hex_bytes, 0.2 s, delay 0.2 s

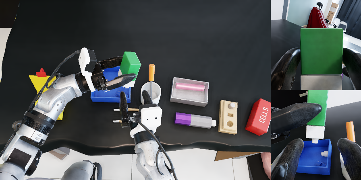R -3 590 227, -21 11 97, 94 29 17, 46. L -22 563 293, 94 -3 33, 30 -31 -90, 52. Camera 740, 0 92 38, 100 0 0

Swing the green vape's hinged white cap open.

7F87F87FD80080080056D8008007FC8008008006B3
